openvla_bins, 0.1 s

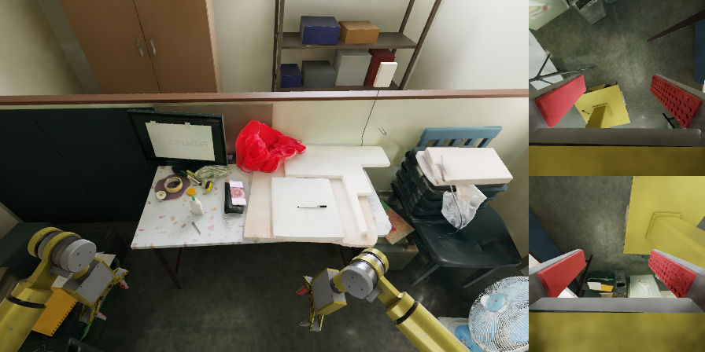R 116 424 803, -39 65 65, 2 71 -70, 83. L -458 385 768, -2 71 70, 32 -66 68, 83. Base. Camera 983, 2 -70 -72

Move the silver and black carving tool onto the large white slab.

128 128 128 128 128 128 255 128 128 128 128 128 128 255 132 127 128
